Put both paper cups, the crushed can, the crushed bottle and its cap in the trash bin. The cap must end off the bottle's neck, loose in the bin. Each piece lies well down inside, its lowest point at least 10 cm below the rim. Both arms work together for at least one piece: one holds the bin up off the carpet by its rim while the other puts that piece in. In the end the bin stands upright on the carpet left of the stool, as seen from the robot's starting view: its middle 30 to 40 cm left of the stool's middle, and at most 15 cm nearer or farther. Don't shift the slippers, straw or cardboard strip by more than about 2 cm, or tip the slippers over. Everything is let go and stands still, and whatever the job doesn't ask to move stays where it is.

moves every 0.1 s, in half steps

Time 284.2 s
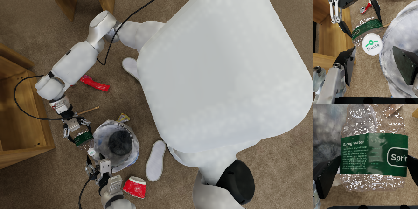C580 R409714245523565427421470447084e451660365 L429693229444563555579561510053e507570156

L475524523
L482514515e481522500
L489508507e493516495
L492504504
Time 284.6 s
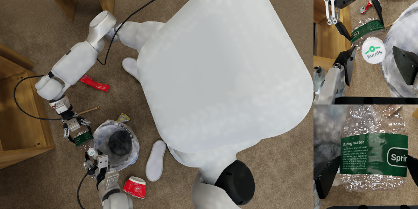C580 R409714245523565427421470447084e451660365 L425697233445563555579561510053e501575157

L496500501
hold
hold
hold
L500500500502500501460
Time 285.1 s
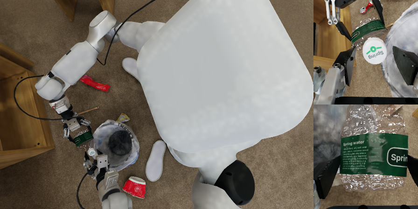C580 R409714245523565427421470447084e451660365 L425697233444562555578561510053e501575157

L500500500502500501460
L500500500500498500460
L500500500500500500468
L500500500500500500468
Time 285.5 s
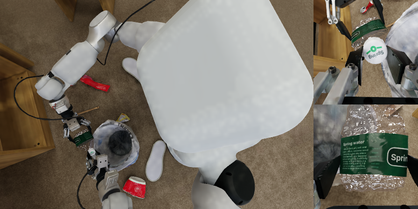C580 R409714245523565427421470447084e451660365 L425698233444562555578561510032e501575157

L500500500500500500468
L502500501512488490490
L502498501522476480490
L502498501529468472490
L502498501535464468490
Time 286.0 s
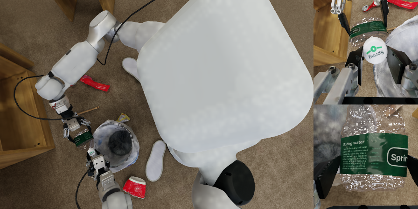C580 R409714245523565427420470448084e451660365 L425698233444562555583544535032e504578154

L502498501538458465490
L500500500541454462490
L502498501545452459490e537542462
L502498501547450457490e539546461
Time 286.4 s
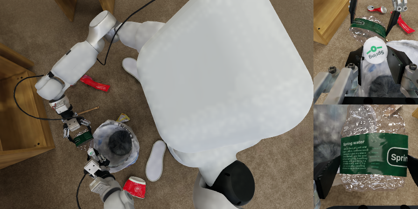C580 R409714245523565427420470448084e451660365 L425698233444562555571503570032e509584148

L500498500548448456490
L500498500548450456490
L500498500545452459490
L500498500544452460490
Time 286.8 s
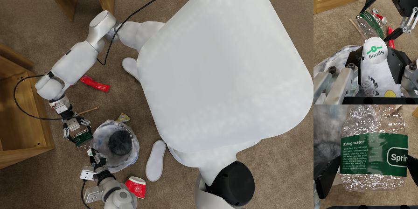C580 R409714246523565428420470448084e451660365 L425697233443562555540462584032e514590144

L500498500539456463490
R504496495 L500500500536462466490
R504496495 L500500500529468472490e520530486
R505496493 L500500500525472477490e519528488
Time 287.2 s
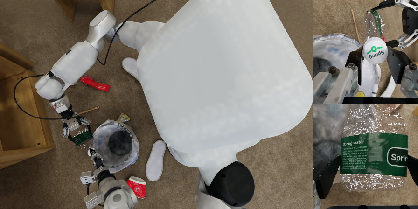C580 R408714246523566428420470448084e451659365 L425698233443561555499433574032e519596140

R505494493 L503494497515484488490
R505494493 L507492492
R504496495 L505494493
hold
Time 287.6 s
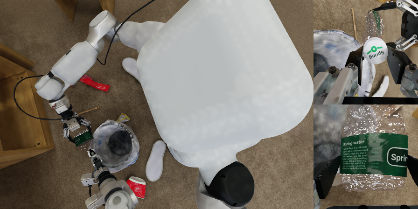C580 R409714245523565427420470448084e451660365 L426696232443561555494430571032e522598139

hold
hold
R491510507 L508492490
R484520515 L518484481
R454532533503508499490 L520498492487508493490
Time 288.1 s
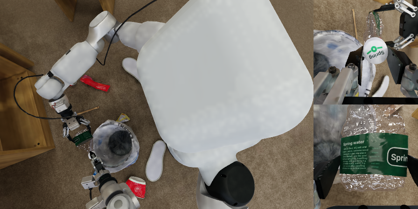C580 R407715247523564427421469448084e451660364 L428695230444563554493432573032e523597139

R430536541503512499490 L526518511479520486490
R437524535503512499490 L512554543474530484490
R450510522502512501490 L498588552469532480490
R473504510500506500490 L503614550471528479490
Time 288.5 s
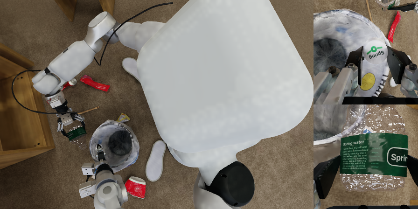C580 R397719252519565426417470453084e451660363 L431708238464579550502447585032e506593147

R487504506 L506624532476520483490
R494502504 L516636514479514482490e411564547
R496502505 L520638503481512482490e427576544
R496502505 L519636500485508484490
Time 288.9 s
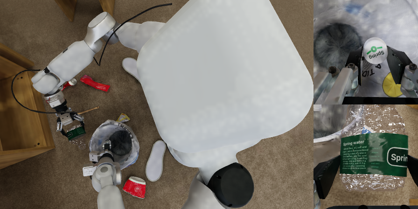C580 R396719252518565426417470453084e450660363 L434735241479589541505460591032e487605158

R497502503 L518636496484506486490
R497502503e495488507 L523640489481508487490
R497502503e495488507 L525638490481508489490
R497504508 L524632492482508491490
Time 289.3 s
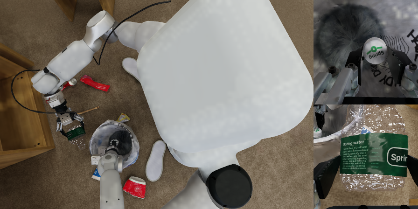C580 R396719252518565426417470453084e450658364 L439763240489595530508471595032e476620169

R498504506 L524628494481508493490e477594553
R497502503 L518602492485506495490e487578542
R497502503 L513576498489504496490
R499502504 L505554498492502499490
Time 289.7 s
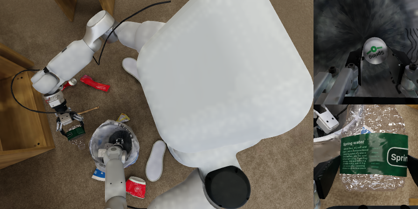C580 R396719252518565426417470453084e450658364 L443782240493598521511480597032e473634178

R499504502 L511544500494502500490
R499504502 L508536496494502500490
R499504502 L504532499494504500490
R499504504 L502524501
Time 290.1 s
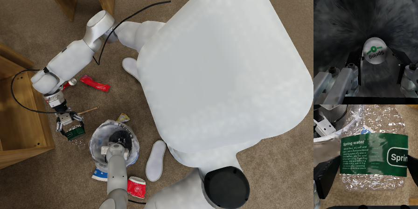C580 R396719252518565426417470453084e450658364 L444789239494598517512484598032e472639182

R499504504 L504516499
L503508499
hold
hold
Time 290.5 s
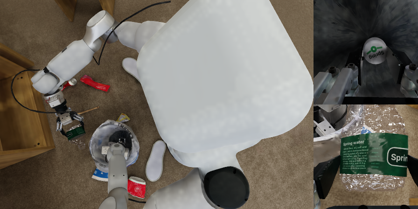C580 R396719252518565426417470453084e450658364 L444790239494598517512484598032e472640183

hold
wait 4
L500500500498500499540
L500500500498500499540
L500500500500500500540
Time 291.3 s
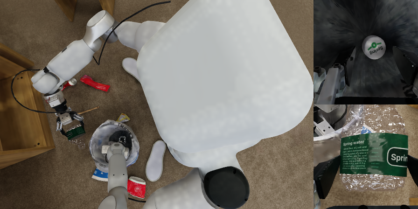C580 R396719253518565426417470453084e450658364 L444790240494599516513485598060e472641183

L501500498500500500540
L501500498501500498529
L501500498500500500519
L499500497500498500508
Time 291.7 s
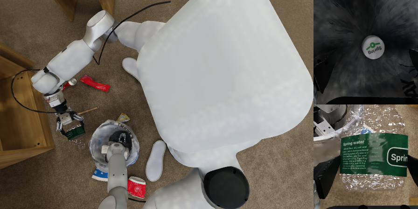C580 R396719253518565426417470453084e450658364 L444790240494598516513484598093e472640183

hold
hold
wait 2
L501484496
L502470494
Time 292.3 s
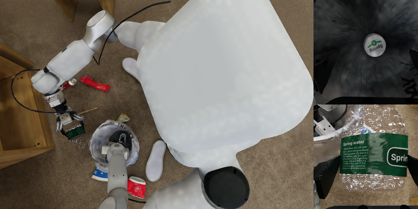C580 R396719253518565426417470453084e450658364 L445790239494599516512485598094e472640183

L500436494502504501500
L504408495504506501500
L503382497506508506500
L508368503510510508500
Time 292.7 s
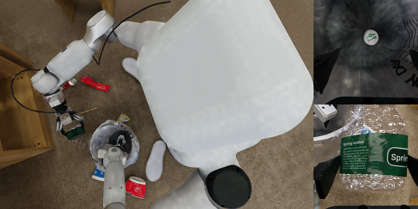C580 R396719253518565426417470453084e450658364 L445769237492598519517482597094e474624173

L509362505515514512500e549408424
L508360507516516514500e563416420
L515362505518514515500
L513360507519514519500
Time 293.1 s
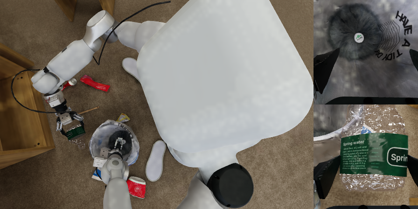C580 R396719253518565426417470453084e450658364 L445741236484594531529474592094e487605158

R512496491503498503490 L519364494516514521500
R522492485505494504490 L526368486515514522500
R553482466510484508490 L535390462513506522500
R572476454517480512490 L542412441512500519500e667476430
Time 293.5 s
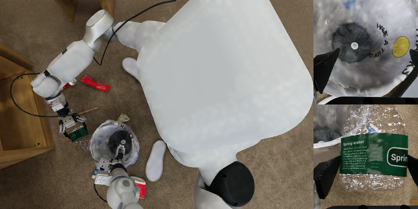C580 R402719250519571432421470447084e449657363 L449716230471586542540471587094e512593145

R601468436519472518490 L547446423509494516500e674502441
R618468432520468520490 L545468416508490513500
R624500438522470521490 L544492414507486511500
R619532451524472521490 L538504412505484510500
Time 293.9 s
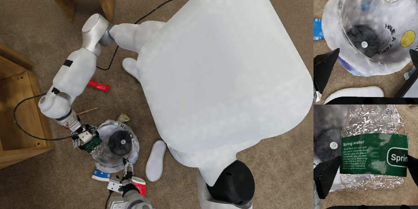C580 R423718239518584449437471428084e445657358 L457711212459581543537472589094e547597137

R590580473525480513490 L534516423501486509500
R557606484522490510490e489518454 L524522434501486509500
R529628502523498508490e497524456 L513520458502490505500
R521632507523498508490 L507516475501492503500
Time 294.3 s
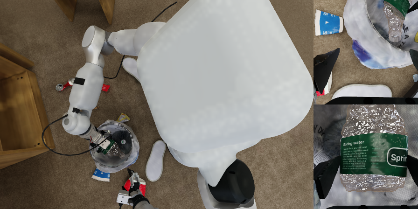C580 R432740237513593465444478420084e443661348 L462714200452578540531473591094e568608138

R514634509523502508490 L501506490
R514634509522502510490 L503502497
R511628510521500512490
R511624510519500511490
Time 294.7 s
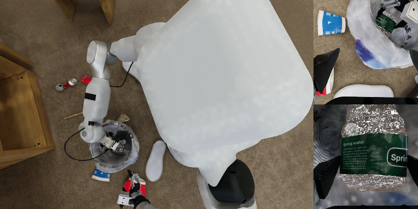C580 R432766239504598479445485418084e445668339 L462715199451578539530473592094e571610139

R508596507514502509490
R508572507511502506490
R503550503508500507490
R502542501506500506490
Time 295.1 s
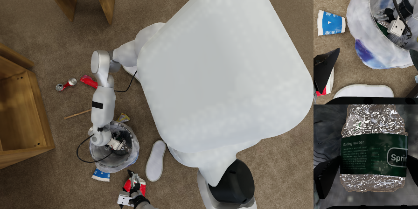C580 R432780241498599486446487417084e447673332 L462715199451578539530473591094e571610139

R504536499505500504490e518522481
R504530499505500504490e517520483
R508520496
R503512497
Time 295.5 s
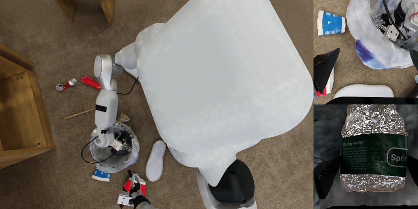C580 R432785241495599489446488417084e449675329 L462715199451578539530473591094e571610139

R503506499
R503504499
R504502499
R504502499
R504502499
R504502499
R504502499
R504502499
R504502499
R503502499 L499504491e498498499
R503502499 L498516463496496501500e509506503
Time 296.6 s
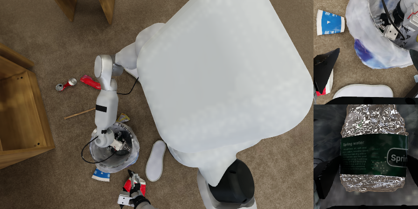C580 R432785241495599489446488417084e450676329 L462715200451578540530472591094e571610139

R504502499 L497532425489492500500e525522507
R504502499 L500550398485488499500e538542513
R503502499 L502564382484486498500e539554516
R503502499 L505578385484488498500e543582522
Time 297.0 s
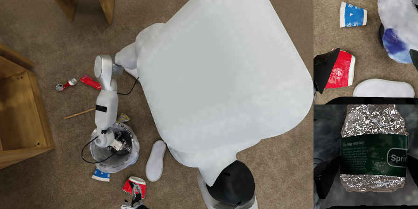C580 R432785241495599489446488417084e450676329 L463725182450581529524481595094e573614140

R504502499 L508602390482490496500e548622532
R504500499 L505630396481494493500e548668543
R504500499 L498652416482498491500e549712554
R504502499 L487656453483506488500e552746569
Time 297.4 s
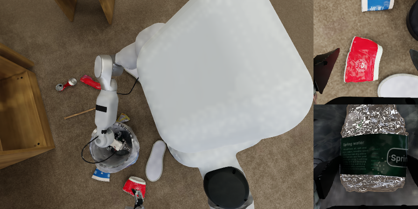C580 R432785241495599489446488417084e450676329 L464748167454587519522490597094e562618137

R504502499 L477628494488512487500e569758586
R504500499 L461598514488516492500e591762601
R504500499 L464584519486518491500e610764607
L462564518487518493500e634760612
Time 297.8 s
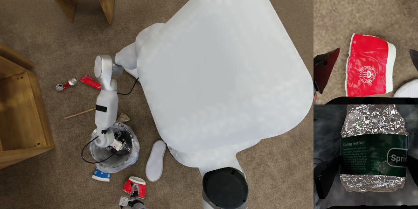C580 R432785241495599489446488417084e450676329 L457767170462591517533496594094e540628136

L468546512489514494500e658754610
R503500499 L482528504492508497500e687742605
R503502499 L491512501e712734602
L499504497e724730597
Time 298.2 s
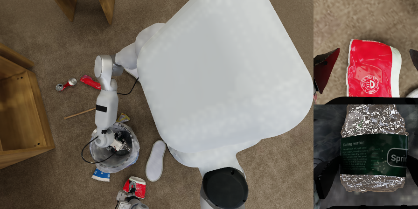C580 R432785241495599489446488417084e450676329 L454772172465592515538500592094e532631138

Le726728598
Le726728598
Le726728598
Le726728598
Le726728598
Le726728598
R503500499502500501515
R503500499502500501515
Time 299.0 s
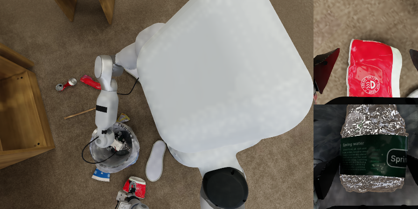C580 R433786241495599490446489417090e450676329 L454772171464592515538500592094e532631138

R503500499500500500513
R496498501
R494498500
R494496500
